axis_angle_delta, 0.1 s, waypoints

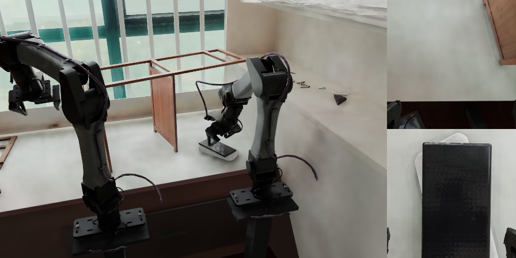R 320 -204 70, 34 20 -92, 47 -88 -2, 90. L 271 405 303, 44 -5 -90, 2 -100 6, 90. Camera -728 187 728, 85 -23 -48, -26 -96 0

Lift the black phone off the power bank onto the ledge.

right position: 0.9 -0.2 -2.1; rotation: -0.16 -0.75 -0.64 1.3
